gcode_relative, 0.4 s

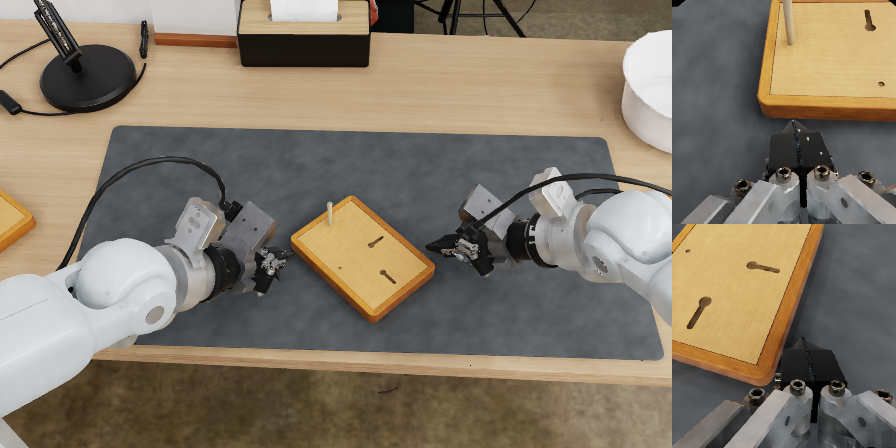R 666 -99 26, 38 66 -65, 87 -50 0, 0. L 647 94 26, 59 -49 -64, -64 -77 0, 0. Camera 78 17 841, 61 2 -79, 3 -100 0

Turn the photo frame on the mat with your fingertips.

T1 G91 G1 X-19.9 Y8.4 Z-1.1 A0.4 B-0.2 C-4.5 S0.0
T2 G91 G1 X17.6 Y-6.6 Z-1.6 A0.0 B0.0 C-1.0 S0.0
